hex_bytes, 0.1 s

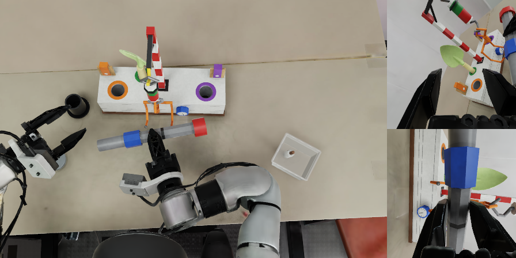R -83 787 223, -34 20 92, -6 -98 19, 26. L -224 700 229, 77 10 63, 35 76 -54, 53. Camera 924, 0 96 29, 100 0 0

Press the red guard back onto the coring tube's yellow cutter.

8057ED8267DE7E480AFFF8008008008008008005FF
